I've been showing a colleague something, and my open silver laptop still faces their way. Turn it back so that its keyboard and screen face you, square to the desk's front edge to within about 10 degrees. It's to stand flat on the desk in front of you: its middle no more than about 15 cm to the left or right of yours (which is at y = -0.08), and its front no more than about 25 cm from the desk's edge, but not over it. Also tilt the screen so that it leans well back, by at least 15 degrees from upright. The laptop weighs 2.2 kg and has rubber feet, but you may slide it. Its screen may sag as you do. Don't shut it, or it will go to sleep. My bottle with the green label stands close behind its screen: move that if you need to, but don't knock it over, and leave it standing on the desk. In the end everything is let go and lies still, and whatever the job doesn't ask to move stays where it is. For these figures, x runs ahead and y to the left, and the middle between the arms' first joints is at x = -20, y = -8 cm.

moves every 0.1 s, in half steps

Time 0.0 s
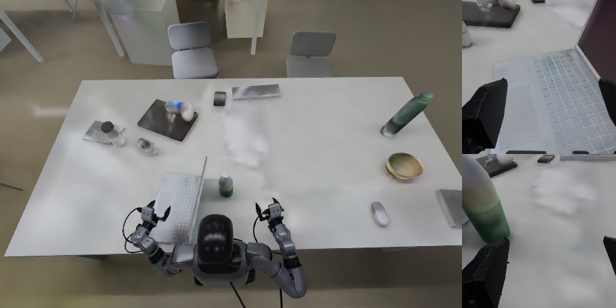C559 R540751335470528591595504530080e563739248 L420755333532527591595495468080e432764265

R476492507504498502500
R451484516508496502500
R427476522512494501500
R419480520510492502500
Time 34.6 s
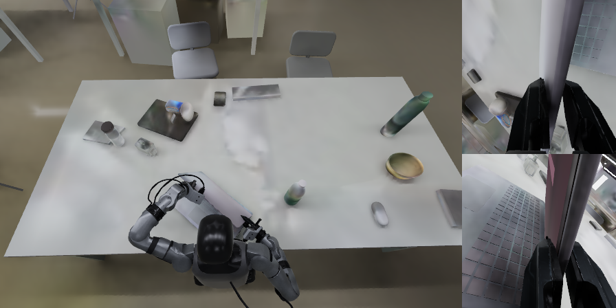C559 R512763319429511570550439561008e557744245 L458745351525583549448554434014e420701290

R496500496498500504492 L500498500500500500486
R500498502494502506492 L500500500500500500486
R504494510494498506492 L496502492498496500493
R507492518496496506492 L491504486496494498493
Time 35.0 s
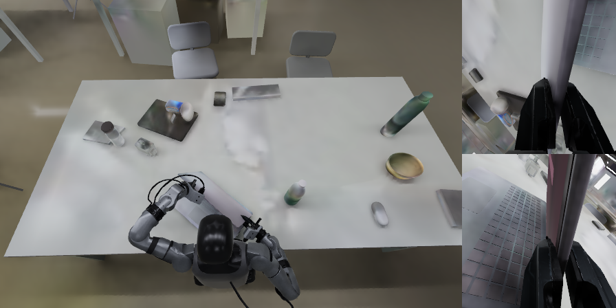C559 R512763320428512568550441563008e558744247 L457745351525583550449555434007e419701289

R511490527498488504492 L489504477494486494493
R514488533498484506492 L486504469490482492493
R514488535498480504493 L486502465488478491493
R510490534498478504493 L488502463487478489494
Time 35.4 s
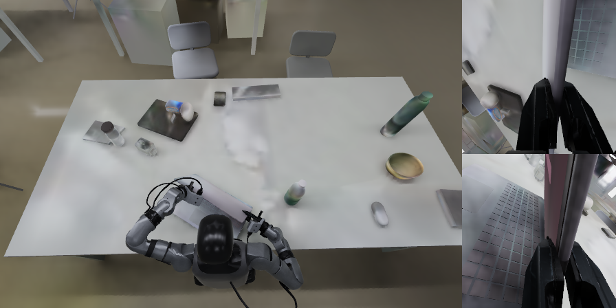C559 R514763326420514559541442570006e563746256 L455744347524583550458556428007e417703286

R508492534498476502494 L488502463489476488494
R506492534498476502494 L488502463489476488494
R504492534498476502494 L490502462490476490494
R502492534498476502494 L492502462490476490494
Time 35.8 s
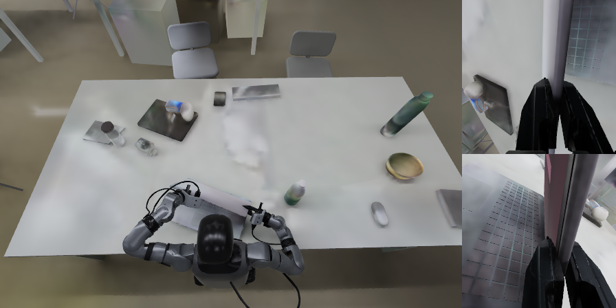C559 R514763332412516544528442577006e566747268 L453744342522583550472555421007e414706282

R500492536498476502494 L492502462489476488494
R500492536498476502494 L494502462491476488494
R498492536500476500494 L496502462491478488494
R496492534500478500494 L496502464493478488494
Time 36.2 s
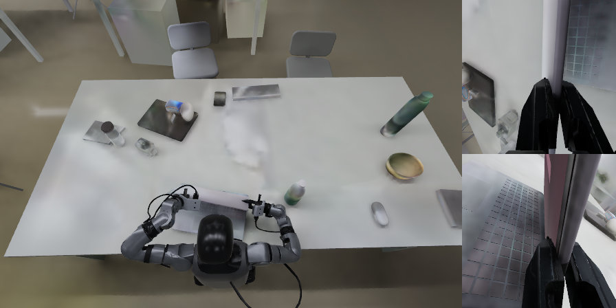C559 R514763338406518529514443581006e565748280 L452743336521583551487554417007e413708279

R495494524502486502494 L497502472494484492494
R497494520502488502494 L499502476496486494494
R495490520502488502494 L499502480496488494494
R495490522502488502494 L497502480496488494494
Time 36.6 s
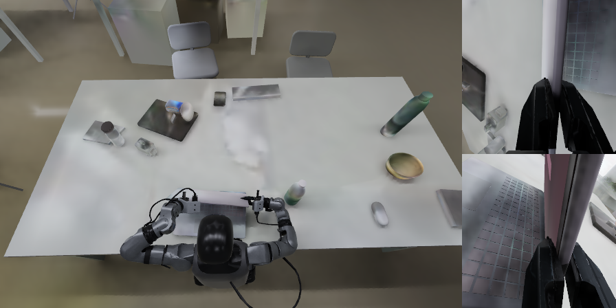C559 R513763340404519519506444583006e562749288 L452743333520583551496553415007e412709278

R495490520502490502494 L497502482496488494494
R495490520502492502494 L497502484496488494494
R493490522504492500494 L497502484498488494494
R493490520504492500494 L497502484498490496494
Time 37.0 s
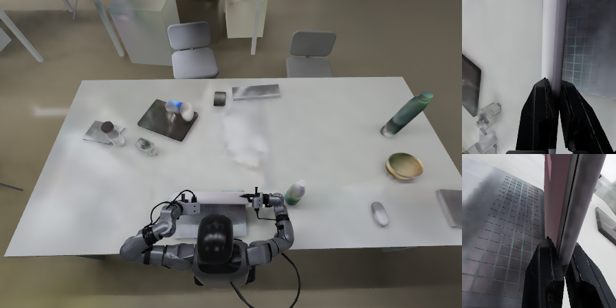C559 R511763343403520512499444583006e560749293 L452743330520583552502553415007e412709277

R497490516 L499502488498494498494
R499490512 L500504494
R500490510 L500504498
R500490508 L498504498
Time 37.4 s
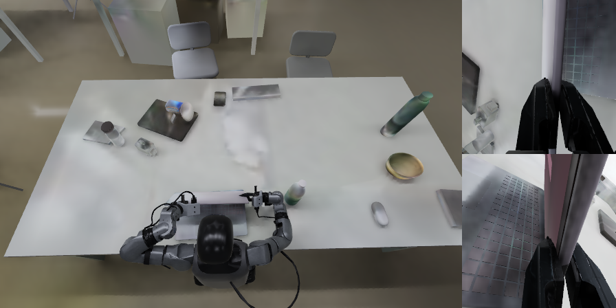C559 R511763343403520510497444583006e558749295 L452743329519583552504553415007e412710277

R500490508 L498504498
R500490510 L498504498
R500490508 L498504498
R500490508 L498504498
R500490508
R500490506
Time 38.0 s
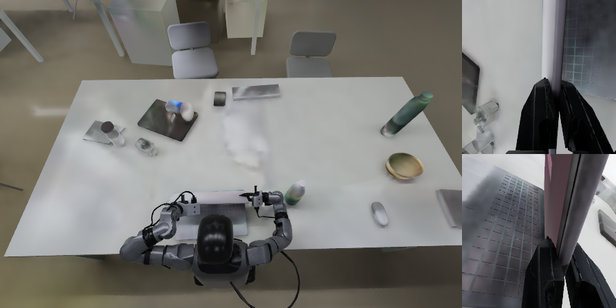C559 R511763343403520510497444583006e559749295 L452743329519583552504553415007e412710277

R504494504502504502540 L500502500500500500540
R508496502502506500540 L500500500500500500540
R526500495498514498540 L493490512516498491540
R541512482492520496520 L487480525527496483534
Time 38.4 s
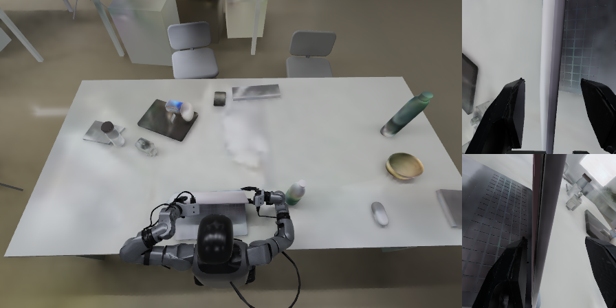C559 R514759345403517518504440580051e561747293 L451743330522581554508554416054e411712276

R555512479490530496507 L480466543539496478521
R557506481492536498500 L479460555541496480510
R549504476492540498500 L475454563541496478500
R539506470492540498500 L473452565539496478500
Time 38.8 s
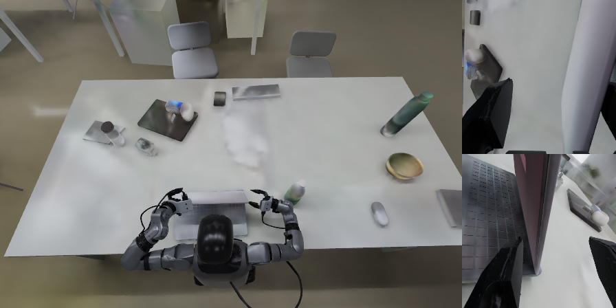C559 R523758343409517537520441578055e567744282 L448739336530567568519565427070e409720271

R528508461494536496500 L468446574545492478500
R522510455494534496500 L460436584551488476500
R514512459496528496500 L456444582549486476500
R510512467496522496500 L456452578549486476500
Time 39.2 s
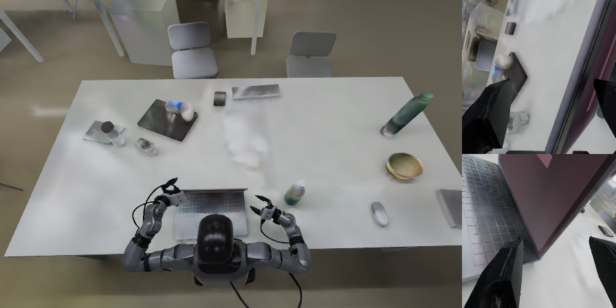C559 R527757336419517556537442572055e570739268 L444733347537547580532574441071e409724270

R507514482496512496500 L460464574549486476500
R505520486492506494500 L462472574547488474500
R506524490490502494500 L462482574545488474500
R505528488488502495500 L462490574543488474500
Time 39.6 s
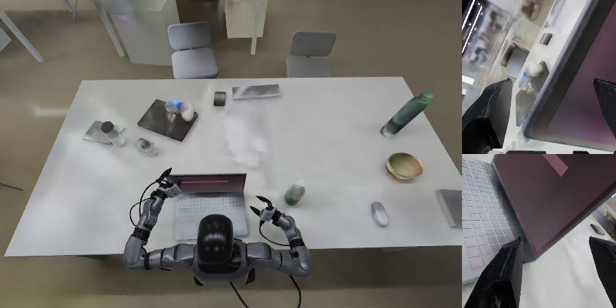C559 R527755336421515560541440569055e570737265 L438730360538520590547580463071e409725272

R505528488488500495500 L463502572541488472500
R505528488488500495500 L465514570537492472500
R504522492492500496500 L467536568535492472500
R504514496 L469548568531492476500
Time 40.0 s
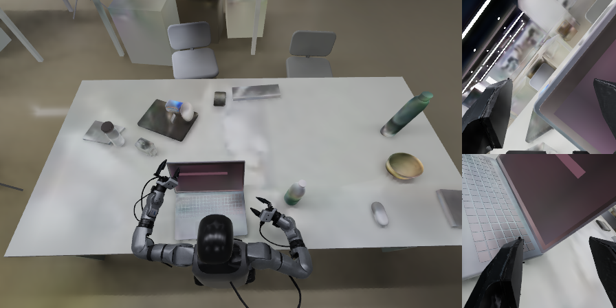C559 R528758335422519559540442571055e570737264 L432730374532486594566575488071e413736284

R504510498 L471546557525492485500
R502506498 L472536547521494489500
L481516525514496495500
L488502509508498500500
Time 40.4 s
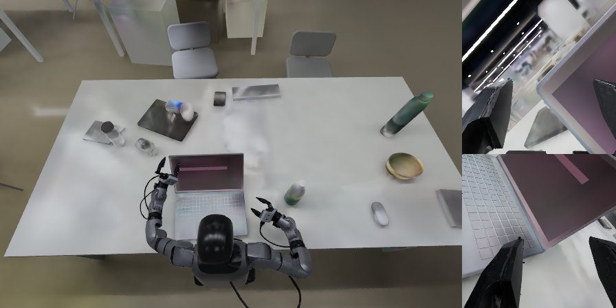C559 R528759334422520559540443571055e570737264 L428738382527474593571570498070e420746293

L497478482
L502460468
L506442458506500498500
L510424463512502495500
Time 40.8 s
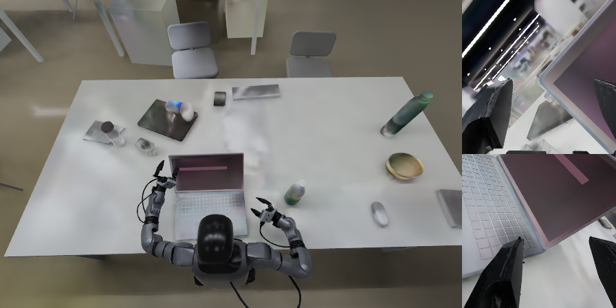C559 R528759334422520559540443572055e570737264 L427737377527478594569572497070e416744288

L511428469512502495500
L509436476512502495500
L505444478510502496500
L505452486510502496500
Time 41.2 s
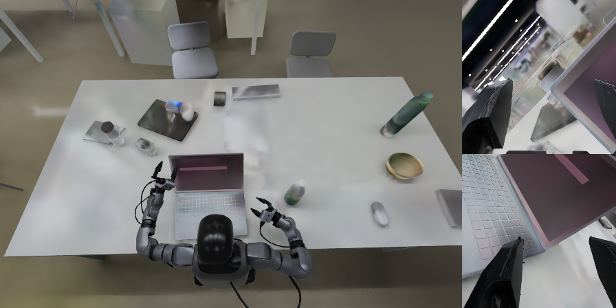C559 R528759334422520559540443572055e570737264 L428732373527477594569572497070e414741284

L505456488510502496500
L505458488510502496500
L503458486508502498500
L505456486508502498500
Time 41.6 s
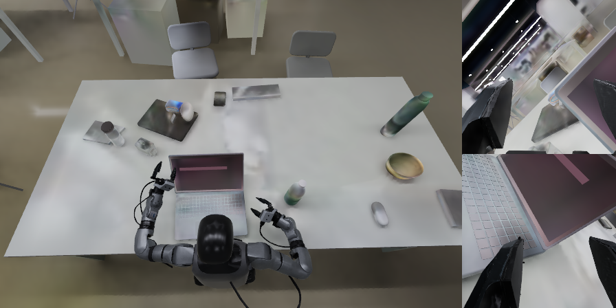C559 R528759334422520559540443572055e570737264 L427729372527477593570572497070e413739282

L505456486508502498500
L506462490510502496500
L506466494510500498500
L506470496508500498500
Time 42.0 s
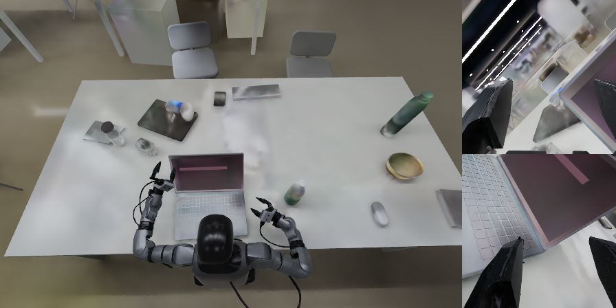C559 R528759334422520559540443572055e570737264 L427728371527476593570571498070e412738281

L506472496508502498500
L504472496508502498500
L504474496508502498500
L504478496506502498500
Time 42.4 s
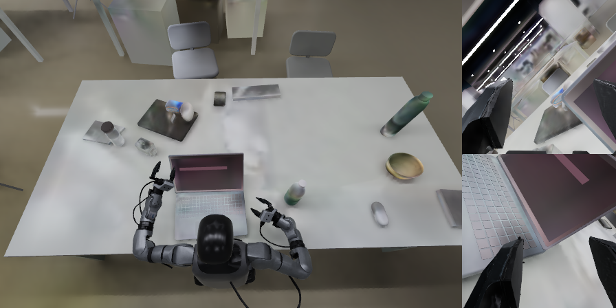C559 R528759334422520559540443572055e570737264 L427726370527475593570571499070e412738281

L504482496
L504490498
hold
hold
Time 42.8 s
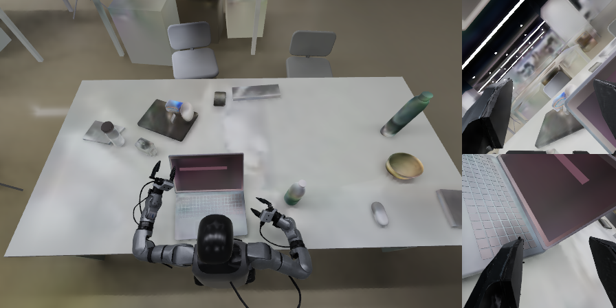C559 R528759334422520559540443572055e570737264 L428724370527473592571570500070e412737281

hold
hold
hold
hold
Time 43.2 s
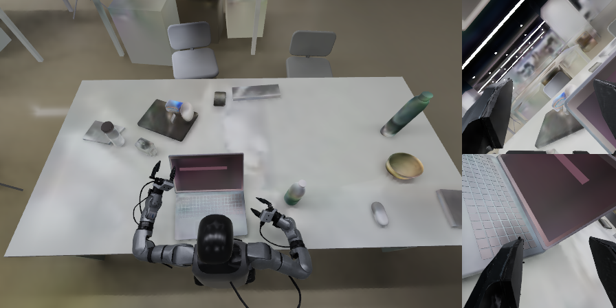C559 R528759334422520559540443572055e570737264 L428724370527473592571570500070e412737281

hold
hold
hold
hold
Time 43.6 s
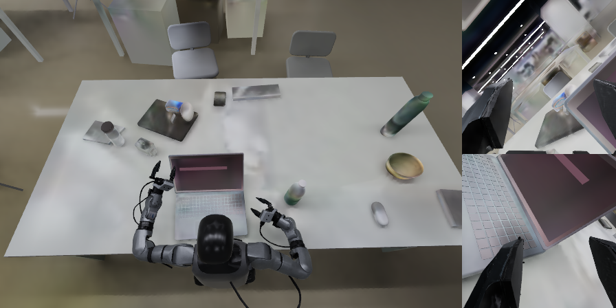C559 R528759334422520559540443572055e570737264 L428724370527473592571570500070e412737281

hold
hold
hold
hold
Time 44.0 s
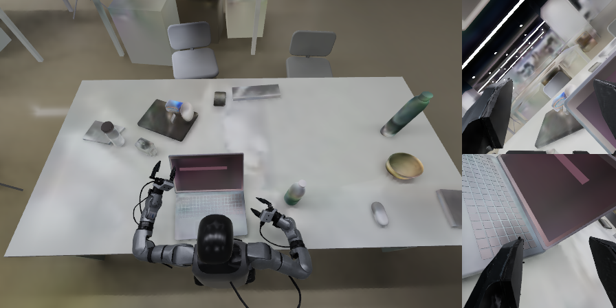C559 R528759334422520559540443572055e570737264 L428724370527473592571570500070e412737281

done
